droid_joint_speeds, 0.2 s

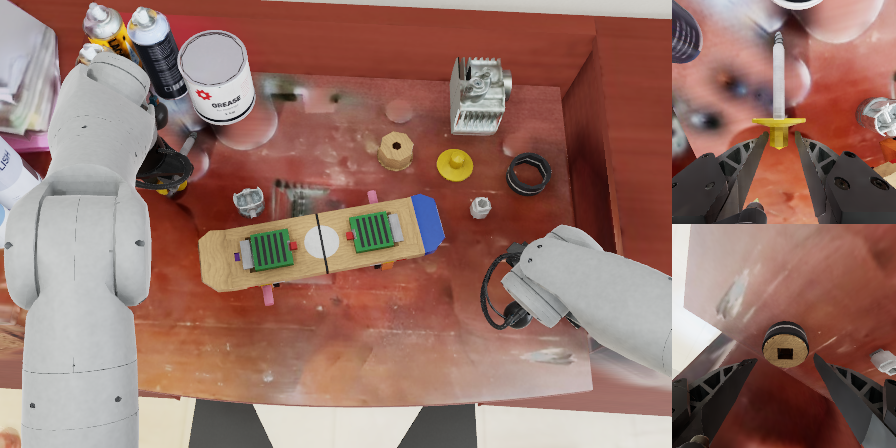R joints -134 39 111 -119 -5 13 58, 384 -322 62, 23 -29 -93, 72 69 -4, 78. L joints 160 86 -74 -55 -148 45 -39, 537 303 43, 1 -1 -100, -23 -97 1, 39. Camera 103 -12 972, 38 2 -93, 6 -100 0

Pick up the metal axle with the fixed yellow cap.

[0.00, 0.00, 0.00, 0.00, 0.00, 0.00, 0.00, 0.05, 0.02, 0.02, 0.00, 0.00, -0.04, 0.00, 0.05, 1.00]
